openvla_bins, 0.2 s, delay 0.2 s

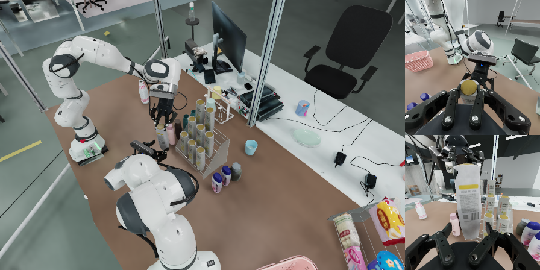R -220 53 1256, 52 -47 71, 84 41 -35, 88. L -210 -34 1170, -19 98 -7, -97 -18 16, 40. Camera 1262, 0 -65 -76

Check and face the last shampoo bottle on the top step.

123 131 122 128 128 128 255 145 126 118 129 109 106 2
